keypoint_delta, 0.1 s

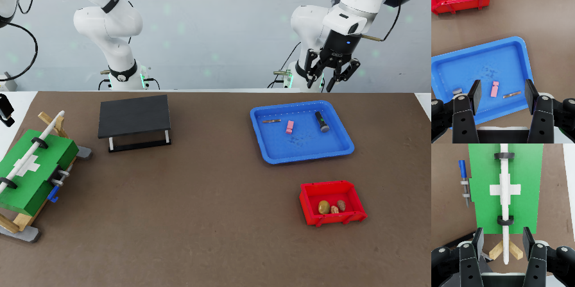R -527 536 469, 2 100 1, -96 1 28, 51. L 298 549 613, -18 97 -18, -98 -16 10, 55. Camera 847, 1 80 60, 100 -1 0

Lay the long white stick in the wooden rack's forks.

R500495502499501501490498503 L500500500504501500495499501
